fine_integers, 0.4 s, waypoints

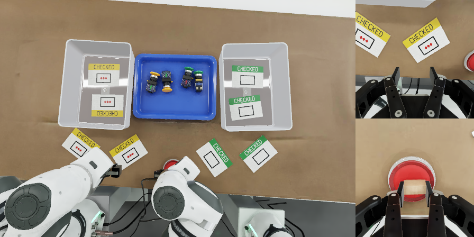R 246 15 35, -1 -1 -100, 3 -100 1, 35. L 267 243 142, 0 0 -100, 6 -100 0, 62. Camera 403 12 805, 6 1 -100, 7 -100 0
24616,1489,3488,31283,467,-127,3495,26726,24258,14191,31401,872,-9,6162

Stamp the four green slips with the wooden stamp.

25749,-1873,7491,31319,-2576,-81,48,26705,24271,14196,31411,854,10,6173
